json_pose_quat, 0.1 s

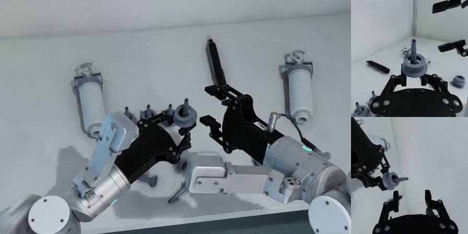R 547 -26 228, 81 53 -26, 38 -12 92, 45. L 572 17 163, 63 -77 9, -77 -63 0, 20. Camera 110 57 802, 59 -4 -81, -6 -100 0
{"right": {"position": [0.547, -0.026, 0.228], "rotation": [0.202, 0.483, 0.631, 0.573], "gripper": 0.045}, "left": {"position": [0.572, 0.017, 0.163], "rotation": [0.317, 0.608, -0.289, 0.668], "gripper": 0.020}}

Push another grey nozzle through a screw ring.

{"right": {"position": [0.547, -0.019, 0.231], "rotation": [0.093, 0.619, 0.537, 0.566]}, "left": {"gripper": 0.000}}
